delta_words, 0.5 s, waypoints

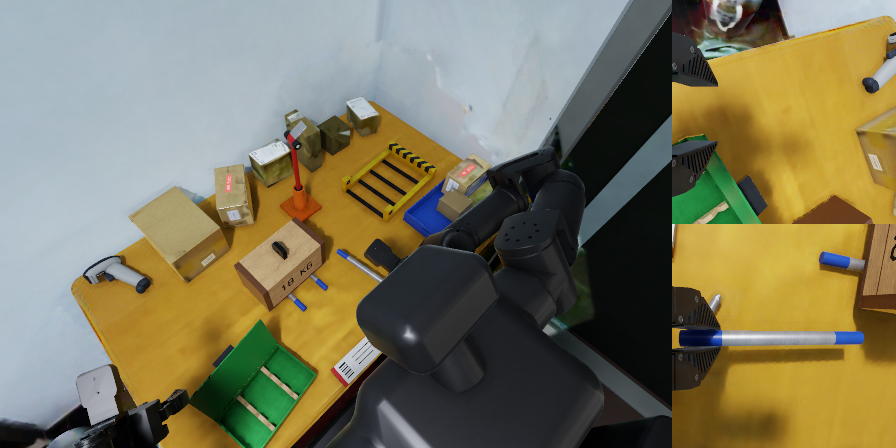R 145 939 438, -16 93 33, 62 -17 77, 16. L -333 781 117, -17 91 39, 92 0 39, 52. Camera 1002, 0 83 56, 100 0 0

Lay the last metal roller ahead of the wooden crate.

R left 54 down 13 away 82 tipnear 4 cw 6 tipleft 4 close 16 L open 1
